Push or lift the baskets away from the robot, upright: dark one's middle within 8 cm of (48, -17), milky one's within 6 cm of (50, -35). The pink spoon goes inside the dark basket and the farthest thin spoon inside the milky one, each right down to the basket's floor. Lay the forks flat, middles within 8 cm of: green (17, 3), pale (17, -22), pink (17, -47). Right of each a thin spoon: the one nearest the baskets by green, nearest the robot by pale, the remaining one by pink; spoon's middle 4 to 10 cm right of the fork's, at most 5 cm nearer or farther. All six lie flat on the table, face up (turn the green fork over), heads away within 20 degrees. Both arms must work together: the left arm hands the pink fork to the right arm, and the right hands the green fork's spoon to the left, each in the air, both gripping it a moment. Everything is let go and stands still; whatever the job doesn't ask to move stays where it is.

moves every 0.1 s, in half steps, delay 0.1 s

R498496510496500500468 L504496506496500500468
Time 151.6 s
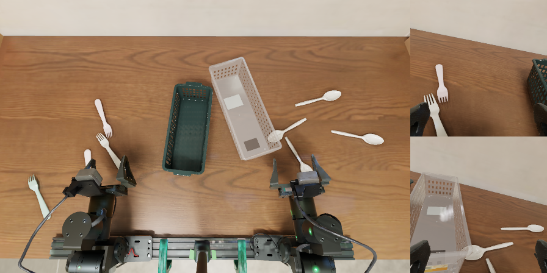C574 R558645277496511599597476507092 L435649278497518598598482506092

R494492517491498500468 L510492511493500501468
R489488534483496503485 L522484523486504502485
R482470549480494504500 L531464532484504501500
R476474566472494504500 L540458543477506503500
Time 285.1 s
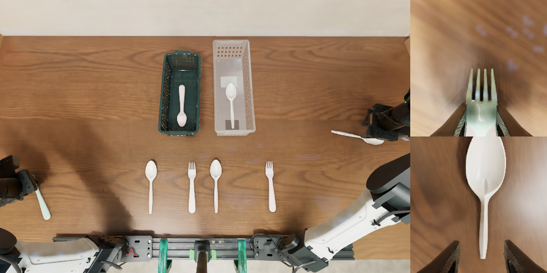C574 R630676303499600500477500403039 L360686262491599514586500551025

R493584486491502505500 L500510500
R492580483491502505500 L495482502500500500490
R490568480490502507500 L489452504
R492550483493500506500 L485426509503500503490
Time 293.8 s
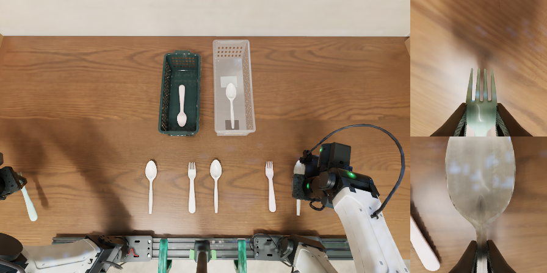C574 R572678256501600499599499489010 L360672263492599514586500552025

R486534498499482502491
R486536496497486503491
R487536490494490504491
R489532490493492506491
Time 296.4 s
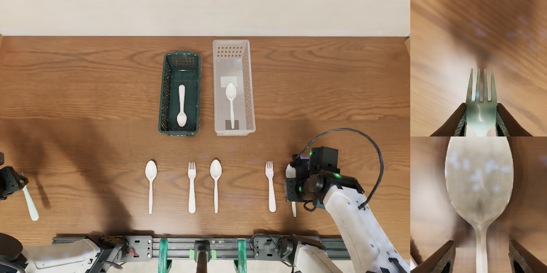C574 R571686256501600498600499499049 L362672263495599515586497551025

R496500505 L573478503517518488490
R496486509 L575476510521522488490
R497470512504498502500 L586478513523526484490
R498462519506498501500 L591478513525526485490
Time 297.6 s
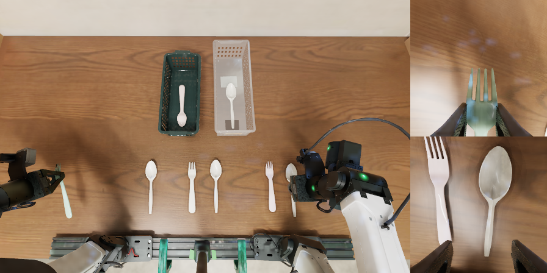C574 R568669258490599503599510508052 L397662267528587541591462518025

R448462522517474530500 L593474512530526483490
R443466524516472532500 L593474512530526483490
R435470525515472534500 L598474512531528481490
R438472524514472531500 L592476510530526483490
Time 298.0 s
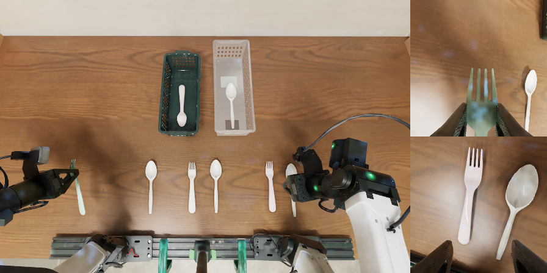C574 R562664260477597507596522520052 L409658270541578547588452503025

R431476521513470535500 L592474510531526481490
R428478522512470536500 L597472510532526479490
R432480519511472534500 L591474507529524480490
R428480522510472535500 L592472510532524479490
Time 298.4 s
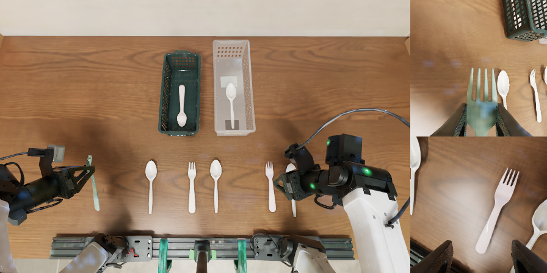C574 R554662263462592508588533534052 L422655272554568550582445485025

R427478526509470537500 L594470511534524478490
R434480523508474535500 L584474510531522481490
R434482524510474535500 L584470510532520479490
R431482525512474536500 L590470506531522477490
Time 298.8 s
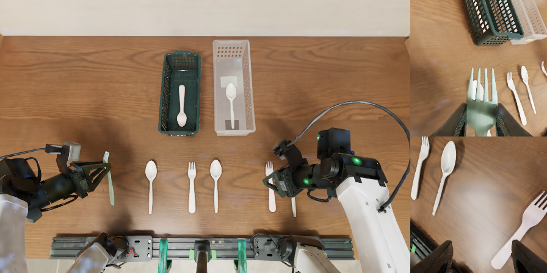C574 R545660265448586504577545545052 L435651274565556551575442467025

R435484527511476534500 L586472500524520476490
R433478526513474535500 L589472499522520472490
R430474527516474536500 L591470498521520470490
R435474525515476535500 L587472492514518469490
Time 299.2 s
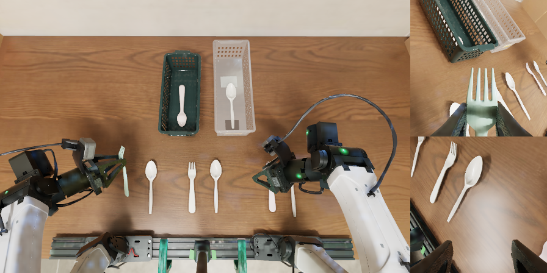C574 R537659267437578500565553555052 L447647277575543551566446448025

R434472523514476537500 L588474486509520467490
R430470523514474537500 L591476485505522465490
R434472520515476535500 L584482481497522468490
R434470520514474537500 L584492480487520465490
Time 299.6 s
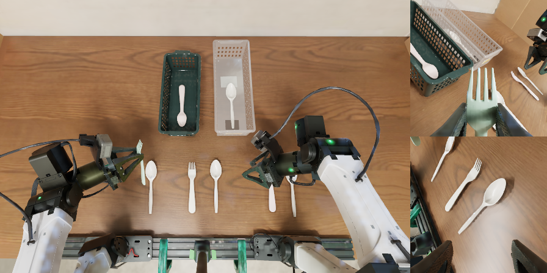C574 R528657270427568496550557565052 L460642280584526547554453430025

R431470521513474539500 L585500487488522468490
R436472519512476536500 L576510484478518472490
R430470518515474540500 L569522488468516474490
R423468519515470544500 L568518496478514477490
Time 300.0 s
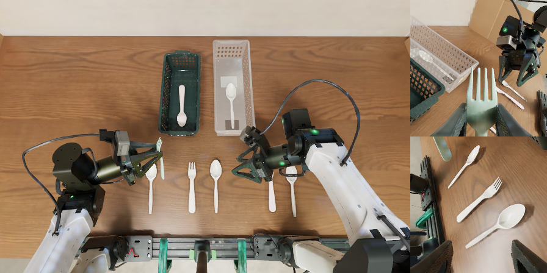C574 R520655273419557489533560573052 L474638281593511536537455419025

R416466520515466549500 L556518497482508483490
R415464518514466551500 L541520497477504487490
R415462516513468552500 L520516496482498492490
R421462514512470550500 L508514497486496496490
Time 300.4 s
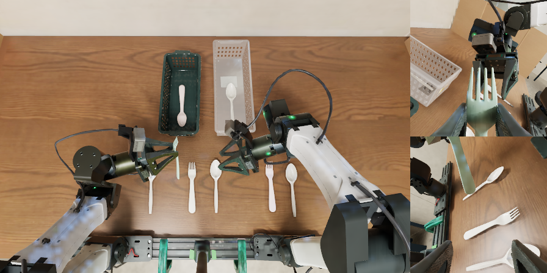C574 R508652276412542477508560580052 L483637281596503527525451417025

R440468512512478541500 L502514496490496498490
R448474513514482537500 L501512494494496499490
R454476514512486532500 L501512494
R457482513511486529500 L502510492
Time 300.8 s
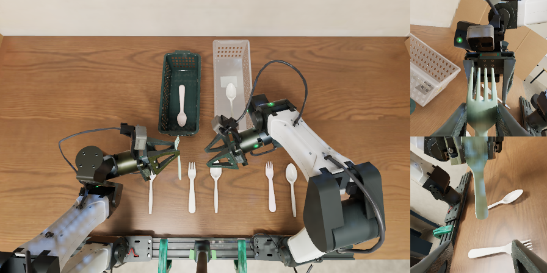C574 R500648277410528467488557581052 L484638282596503527525447419025

R467486509509492524500 L500510491
R473492510510494522500 L499504493500498500490
R477492507505496518500 L498498495502498501490
R477494507504496515500 L498492495504498500490
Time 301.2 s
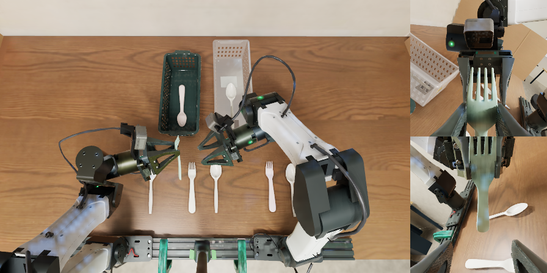C574 R496647278410522463480553582052 L484638282596503527525447419025

R478496505504496515500 L497484497509496500490
R484496501504498511500 L499482497509496500490
R492498498503500508500 L498484499509496500490
R495498497501500507500 L498490499506496501490
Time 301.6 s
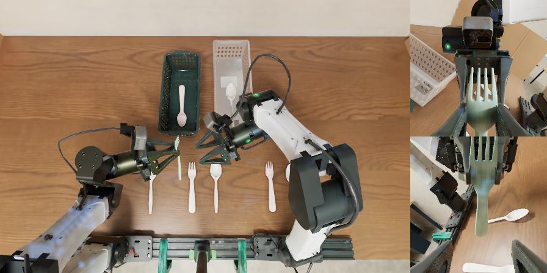C574 R495646279410520462476551583052 L484637281596503527525447419025

R493498497 L498490499506496501490
R495498497 L498490499507496499490
R495498497 L497488501509496500490
R495498497 L497490501506496501490
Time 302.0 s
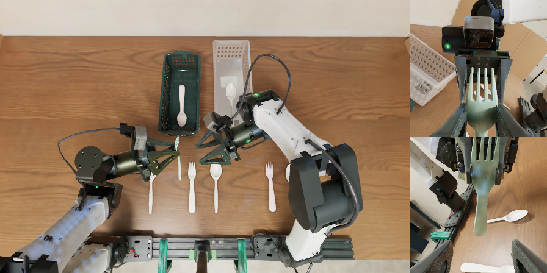C574 R495646279410520462475549584052 L484637281596503527525447419025

R494498499 L497492501506496501490
R494498499496502505500 L497490501506496501490
R494500499 L497488501509496500490
R494500499 L498488499509496500490
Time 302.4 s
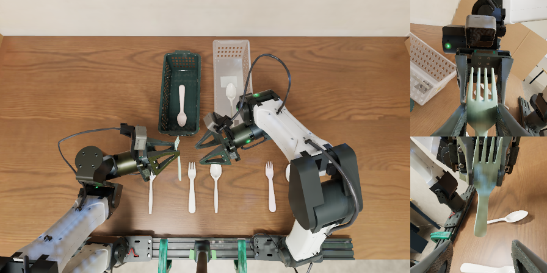C574 R495646279410519462475548584052 L484637281596503527525446419025

R494500499 L498490499509496500490
R494500499 L497490501509496500490
R494500499 L497490501509496500490
R495500497 L497490501506496501490
R495502497 L498492499506496501490
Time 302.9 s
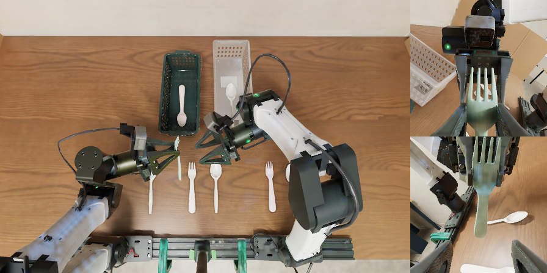C574 R495646279409519462475548584052 L484637281596503527525447419025

R495502497 L498490499507496499490
R495502496 L497488501509496500490
R495502496 L497490501509496500490
R495502496 L498492499506496501490
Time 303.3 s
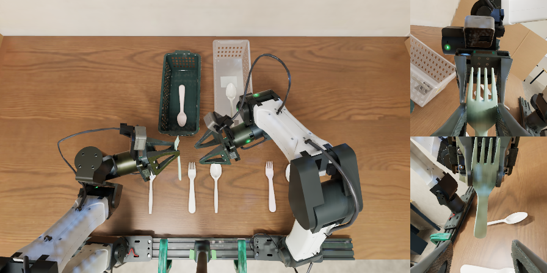C574 R495646279409518462475548584052 L484637281596503527525447419025

R495502496 L498492499506496501490
R484502486495500502507 L497492501506496501490
R472500476495500502507 L497492501506496501490
R458496467488500501500 L497490501507496499490
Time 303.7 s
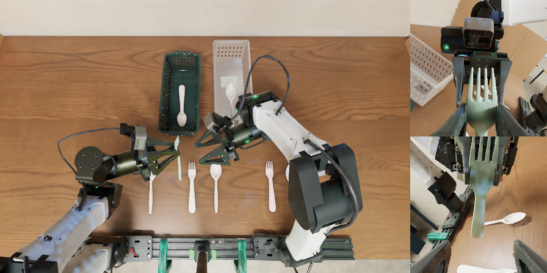C574 R493648279409518463474545585057 L484637281596503527525447419025

R456484466480502500500 L497490501509496500490
R462482467469504495500 L498490499506496501490
R478486472462504491500 L498494499506498501490
R482492476463504490500 L497492501506496501490
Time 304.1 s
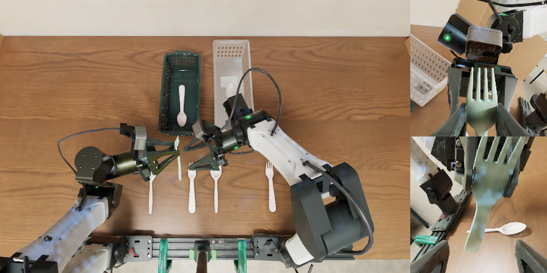C574 R486648276409518463472539588059 L484637281596503527525447419025

R483496484475504493500 L499490502509496500490
R482496481479502493500 L500490500509498500490
R487494481480502491500 L497490501509496500490
R488494483484502492500 L497492501506496501490
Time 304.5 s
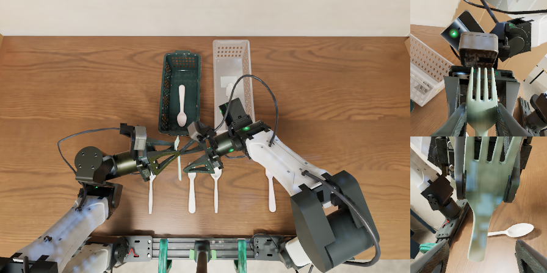C574 R484649274408517463474546585059 L484637281596503527525447419025

R489496486489502495500 L497492501506496501490
R490496493489502495500 L497492501506496501490
R494498499487500494500 L497492501509496500490
R496498500491500496500 L498490499509496500490
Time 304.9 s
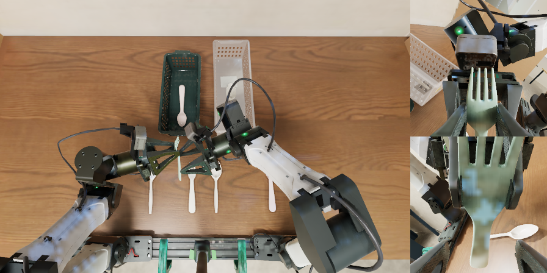C574 R482649273408517463476550583059 L484637281596503527525447419025

R495496502 L500492500506498501490
R494496504 L498494499506496501490
R494496504 L497492501506496501490
R494496504 L497492501506496501490
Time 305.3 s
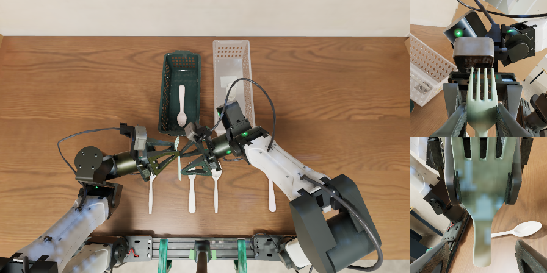C574 R482649273409517463477553582059 L484637281596503527525447419025

R494496504 L497492501506496501490
R494496504 L497490501509496500490
R497498503 L497490501509496500490
L499490502509496500490
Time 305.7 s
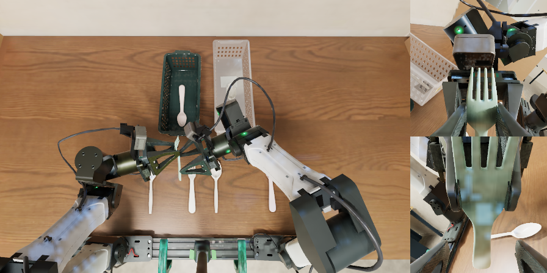C574 R482649273409517463476552582059 L484637281596503527525447419025

L500492500506496501490
L497492501506496501490
L497492501506496501490
L498492499509498500490
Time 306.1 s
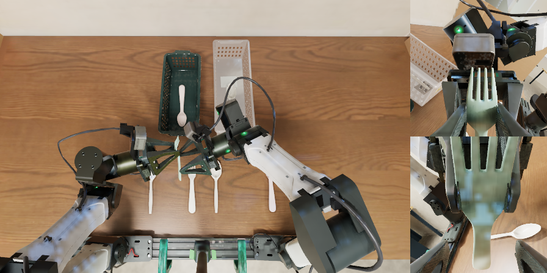C574 R482648273409517463476552582059 L484637281596503527525447419025

L497492501509496500490
L497492501506496501490
L498494499
L500494500506496501490
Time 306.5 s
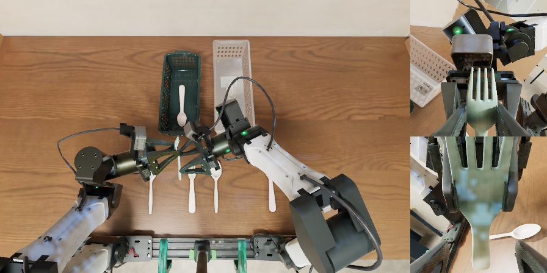C574 R482649273409517463476552582059 L484637281596503527525447419025

L499490502509498500490
L497490501509496500490
R500500500500500500460 L497490501509496500490
R500500500500500500460 L497492501506496501490
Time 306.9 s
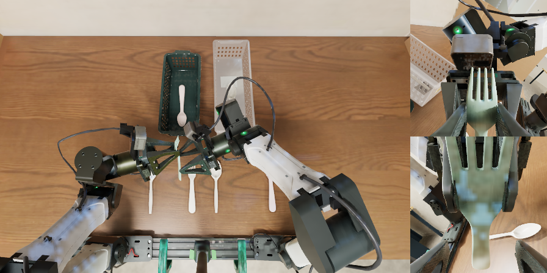C574 R482649273409517463476553582048 L484637281596503527525447419025

R500500500500500500462 L497492501506496501490
R500500500500500500481 L497492501506496501490
R500500500500500500486 L500492500509498500490
R500500500500500500486 L500492500509498500490
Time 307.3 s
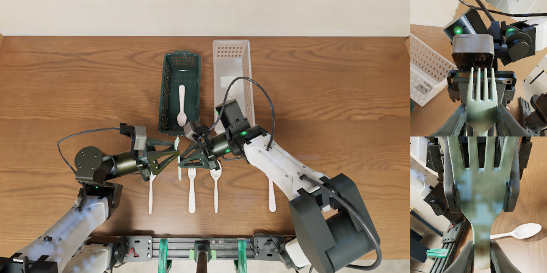C574 R482649273409516463476553582015 L484637281596503528525447419025

R500500500500500500486 L498492499506498501490
L498492499506496501490
L498492499506498501490
L498492499509498500490
L498490499509498500490
L498492499506498501490
L500492500506498501490
L500492500506498501490
L498492499508498502490
L498490499509498500490
L498490499509498500490
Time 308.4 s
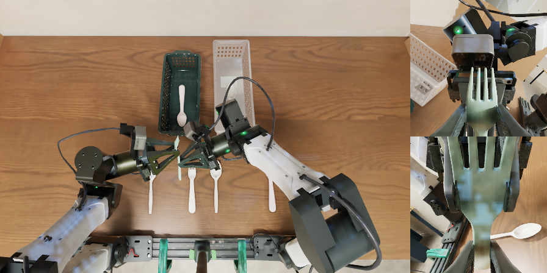C574 R482649273409516463476553582015 L484637281596503528525447419025

L498492499506498501490
L500492500506498501490
L500490500509498500490
L498490499509498500526
L498492499506496501526
L498492499506498501521
L498492499506498501500
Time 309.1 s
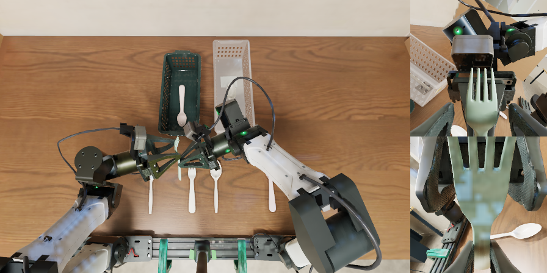C574 R482649273409516463476553582015 L484637281596503528525447419049

L498490499509498500500
L500490500509498500500
L485490493509498500500
L471492487506498501500
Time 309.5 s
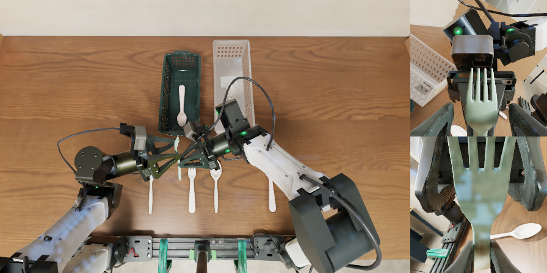C574 R482649273409516463476553582015 L484637281596503527525447419050

L450488479505494504500
L436488472503488508500
R506498505500504496490 L427482477506480516500
R511496510497506492490 L423478486509474524500
